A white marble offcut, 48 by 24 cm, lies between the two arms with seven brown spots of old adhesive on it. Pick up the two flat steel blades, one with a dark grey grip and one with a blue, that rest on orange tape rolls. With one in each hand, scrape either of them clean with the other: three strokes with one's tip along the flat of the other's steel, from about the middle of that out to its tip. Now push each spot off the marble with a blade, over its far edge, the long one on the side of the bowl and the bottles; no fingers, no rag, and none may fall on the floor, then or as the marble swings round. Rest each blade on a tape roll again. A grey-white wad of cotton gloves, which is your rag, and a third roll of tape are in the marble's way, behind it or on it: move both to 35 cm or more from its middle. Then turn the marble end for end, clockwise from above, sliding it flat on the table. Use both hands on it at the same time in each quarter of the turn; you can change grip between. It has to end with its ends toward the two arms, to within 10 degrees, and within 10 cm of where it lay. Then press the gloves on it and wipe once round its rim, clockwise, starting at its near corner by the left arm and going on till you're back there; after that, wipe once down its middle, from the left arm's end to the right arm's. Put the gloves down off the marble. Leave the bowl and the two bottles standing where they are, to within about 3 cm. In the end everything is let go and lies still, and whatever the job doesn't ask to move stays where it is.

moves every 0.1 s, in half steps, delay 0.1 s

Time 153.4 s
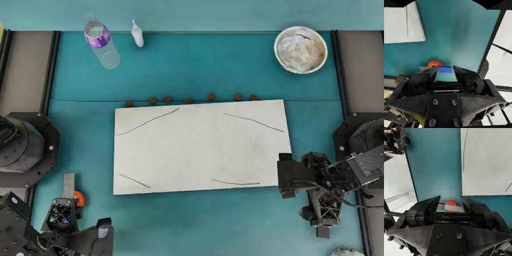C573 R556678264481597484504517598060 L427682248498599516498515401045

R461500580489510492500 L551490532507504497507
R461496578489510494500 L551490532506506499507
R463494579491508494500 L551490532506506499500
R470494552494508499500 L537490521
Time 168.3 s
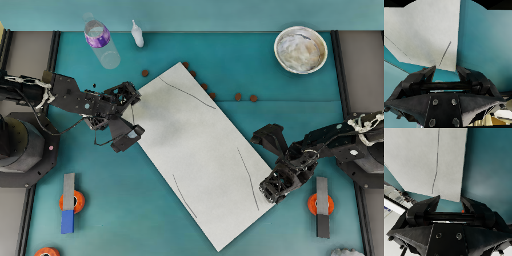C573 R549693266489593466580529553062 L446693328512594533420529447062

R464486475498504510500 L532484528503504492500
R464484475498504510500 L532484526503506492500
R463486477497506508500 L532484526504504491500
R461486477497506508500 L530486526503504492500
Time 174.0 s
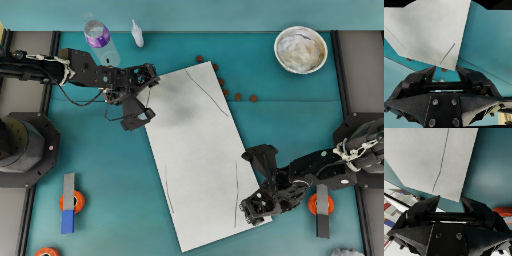C573 R536692252480592466589531532062 L459691342521592534411532467062

R468490484499506508500 L526490515501508494500
R470488484499506508500 L524492512501508494500
R468488484499508508500 L524492512501506494500
R468488484501506508500 L526492513501504494500
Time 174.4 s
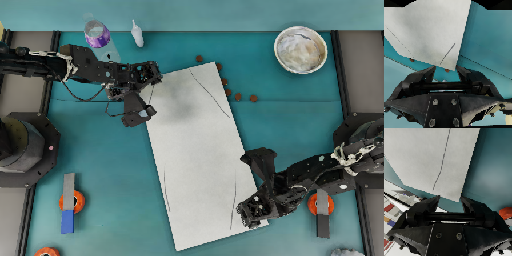C573 R533692250478592467590532529062 L462691345523592533410533471062

R468486486500506510500 L526492513501504494500
R470486484500504510500 L526492513501504494500
R468486484499504508500 L526490513501504492500
R466488484499504508500 L528490513499504492500
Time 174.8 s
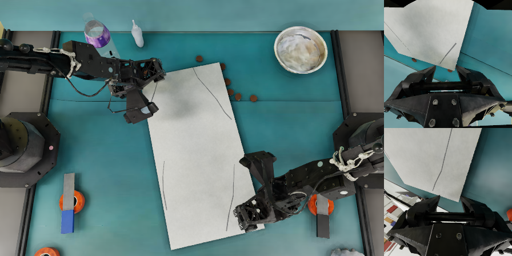C573 R531692248475591468590534526062 L464691347525591533410534473062

R466488486500504510500 L528490513499504492500
R466486486500504510500 L528490511499504492500
R464486485500504510500 L528490511499504492500
R464484485500504510500 L530490512499504492500
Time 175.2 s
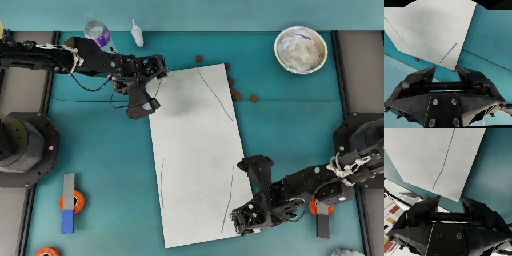C573 R528692246473591469590535524062 L467691349528591531410536475062

R464484485500504510500 L530490512499504492500
R464484487500504510500 L530490512499504492500
R464486487500504510500 L533488510499504492500
R462484487500504512500 L533490510499504492500
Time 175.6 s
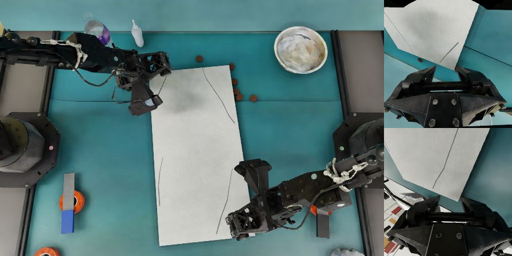C573 R526692244471591470590536523062 L469691351530590530410538477062

R460484487500504510500 L533490510499504492500
R460484487500506510500 L531490510497504491500
R459486489502506511500 L535488508497504491500
R459484489502504513500 L535488506497504491500
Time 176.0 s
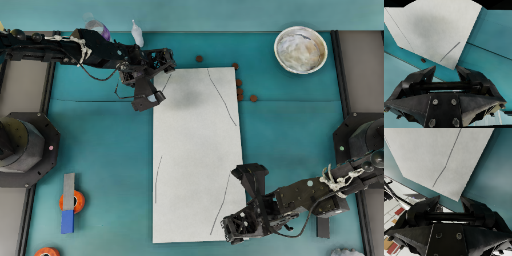C573 R522692242468590472590538520062 L473690353533590528410539480062

R459484489502504513500 L535490506497504491500
R459484491504504511500 L535490506497504491500
R457484490504504511500 L536490504496504491500
R457482490504504511500 L536490504496504491500
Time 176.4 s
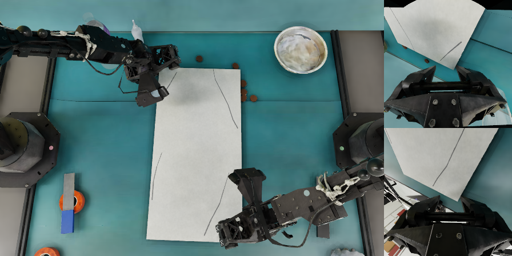C573 R518692240465590474590540518062 L477690355537589526411542482062

R457484490504504511500 L536488504494504491500
R459484493506504511500 L536492500493504493500
R456482494506504511500 L536490500493504493500
R458482495506504511500 L535492496493506495500
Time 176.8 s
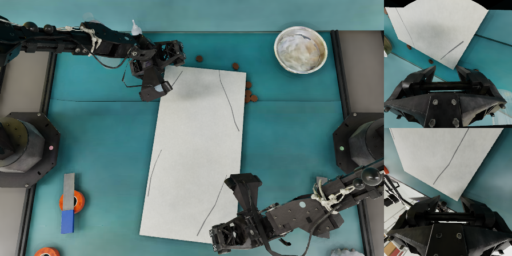C573 R514691238461590478589542516062 L481690357540589522412544484062

R458484496506504509500 L537490497493506495500
R458484498506504509500 L538490495491506492500
R458484498506504509500 L538490493491506492500
R457484502506504509500 L541492489491506494500
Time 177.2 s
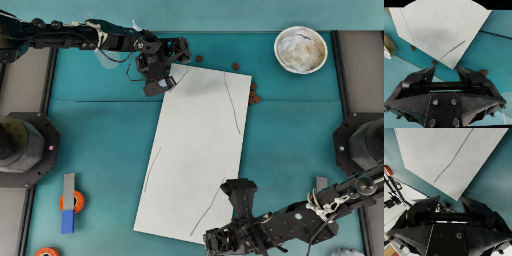C573 R509691236458589483589544514062 L485690359543589518412545486062

R457484504507504507500 L541492487491506494500
R457486504507506507500 L541492487491506494500
R452484506508506510500 L542492483491508494500
R454484508509506508500 L544490483491508494500
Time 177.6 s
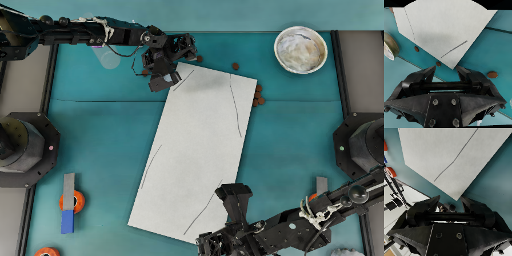C573 R505691235456589487588545513062 L490690360545588514413547486062

R452482510509506508500 L544490480489508494500
R453482514509508508500 L545490478489508494500
R452482516507508507500 L545492476489508496500
R450482517509506506500 L545490474490510498500
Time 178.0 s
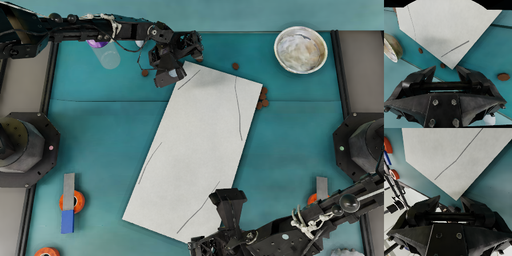C573 R500692234455589492588546512062 L494690361547588509413548487062

R448482519507508505500 L548490472490510498500
R449484523508510503500 L548488470490510498500
R447482525507510505500 L551488466490510498500
R448482527507510505500 L551488463490512498500
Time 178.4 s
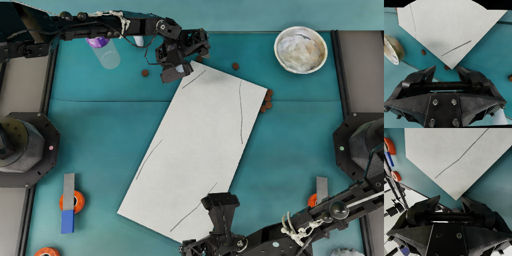C573 R495692233455589496588545512062 L499691362546589504412546488062

R446480531507510505500 L552488459491512496500
R445482535508510503500 L554486457491512496500
R445482537509512504500 L556488451490512498500
R444482541509512504500 L556490447490512498500
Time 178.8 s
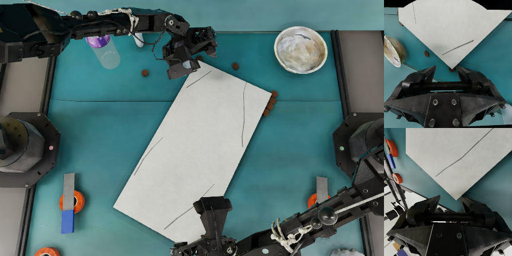C573 R491692232455589501589544511062 L504691363546589500412546489062

R446480543507512505500 L555488445490512498500
R447482543507510505500 L551488442490512498500
R449480546505510505500 L549486442490512498500
R451480548508510503500 L547486441492512499500
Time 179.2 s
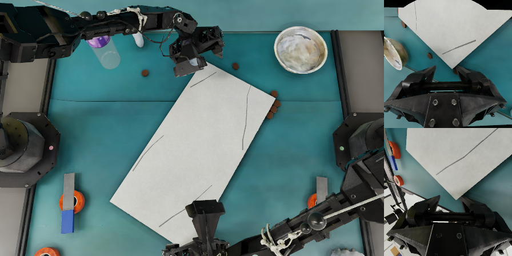C573 R486693232456589504589544510062 L508692363545589496411545490062

R466484541505510505500 L531492451492510497500
R482488533505508505500 L515496460494510497500
R489492528503508505500 L508496467494508497500
R495494526506506503500 L504500468492506499500
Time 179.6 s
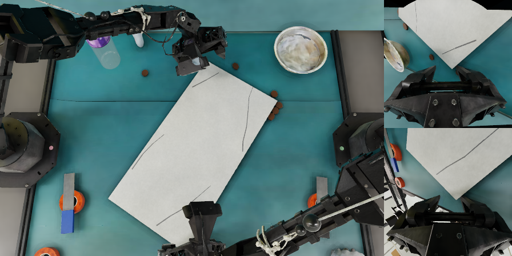C573 R484693232455589506589544508062 L510692363546589494411545492062

R505484519506504503500 L496488475492504499500
R512470514 L487474479494504499500
R510470514 L489476482494504501500
R506470509 L492474486
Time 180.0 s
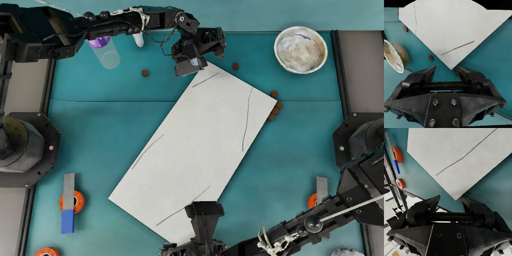C573 R485693233455589508589544507061 L509692362546589492411545493061

R501470506 L496474489
R499470504 L499474492
R499472504 L499474492
R499470504 L499478494
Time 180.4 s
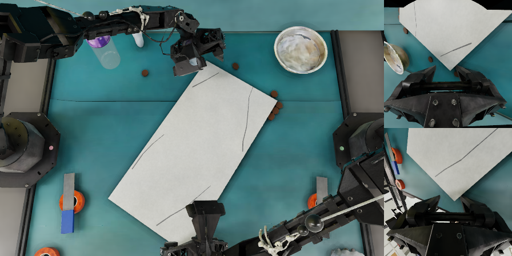C573 R486693234456589509590544507061 L508691361545589491411544493061

R500478502 L501486494
R500486502 L503490496
R498492502 L502494500
R498494500 L500494500
